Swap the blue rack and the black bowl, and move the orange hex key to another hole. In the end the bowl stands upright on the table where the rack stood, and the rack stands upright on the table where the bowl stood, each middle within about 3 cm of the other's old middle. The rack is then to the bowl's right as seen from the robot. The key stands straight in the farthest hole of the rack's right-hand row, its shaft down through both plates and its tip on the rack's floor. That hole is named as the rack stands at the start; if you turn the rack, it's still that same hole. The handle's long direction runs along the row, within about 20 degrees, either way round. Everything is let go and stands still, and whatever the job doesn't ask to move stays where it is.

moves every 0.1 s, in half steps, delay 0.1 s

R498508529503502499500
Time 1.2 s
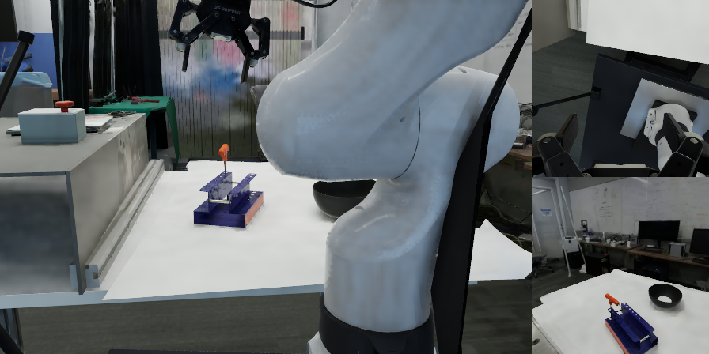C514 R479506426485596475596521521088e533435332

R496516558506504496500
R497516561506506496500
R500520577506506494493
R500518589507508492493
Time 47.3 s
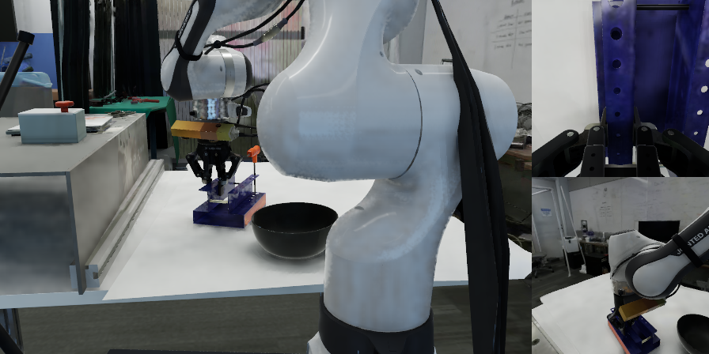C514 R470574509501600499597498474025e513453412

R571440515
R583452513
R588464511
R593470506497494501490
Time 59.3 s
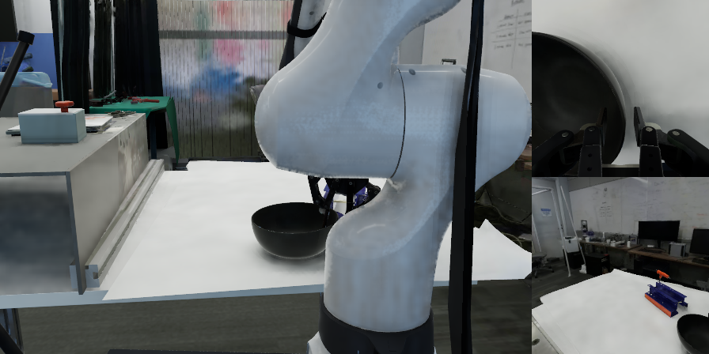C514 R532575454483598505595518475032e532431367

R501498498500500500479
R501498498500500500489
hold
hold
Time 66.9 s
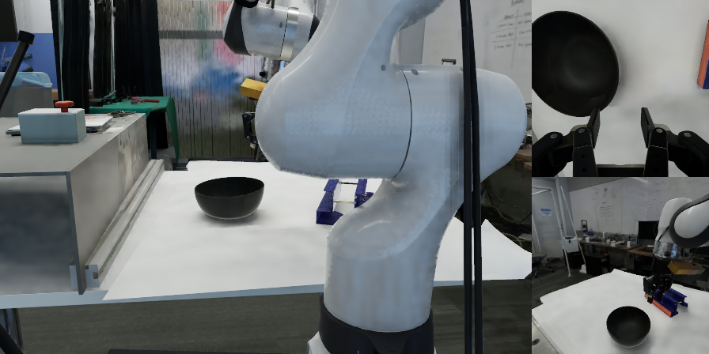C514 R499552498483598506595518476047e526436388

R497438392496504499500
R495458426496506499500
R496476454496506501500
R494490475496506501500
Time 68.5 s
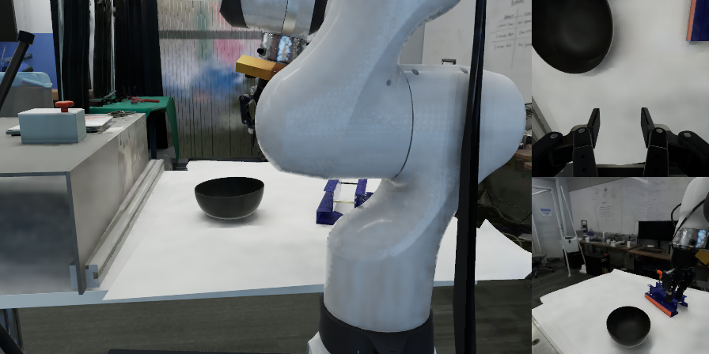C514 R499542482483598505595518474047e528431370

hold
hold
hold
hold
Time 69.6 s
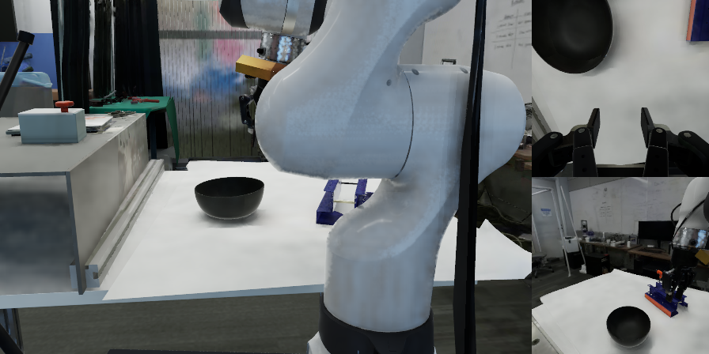C514 R499542482483598505595518474047e528431370

done
